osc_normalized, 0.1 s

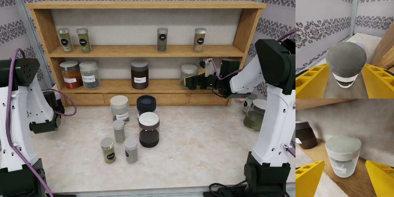R 484 -236 158, 83 52 -20, 53 -85 0, 93. L 433 460 42, 79 54 -28, 56 -83 0, 66. Camera -229 12 530, 82 -3 -57, -4 -100 0

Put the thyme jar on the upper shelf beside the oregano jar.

[-0.028, -0.013, 0.006, 0.000, 0.000, 0.000, -1.00, -0.004, -0.002, 0.002, 0.000, 0.000, 0.000, -0.44]
